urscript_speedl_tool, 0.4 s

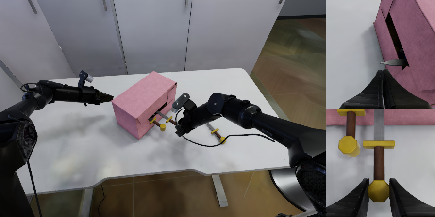R 64 523 368, -42 85 31, 63 2 78, 22. L -225 502 494, 74 55 39, 61 -29 -74, 0. Camera 607, 0 76 65, 100 0 0

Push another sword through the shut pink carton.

speedl(in_tool([0.015, 0.000, 0.008, 0.00, 0.00, 0.00]), a=5) # right
rq_move(255) # right
speedl(in_tool([0.000, 0.000, 0.000, 0.00, 0.00, 0.00]), a=5) # left
rq_move(255) # left
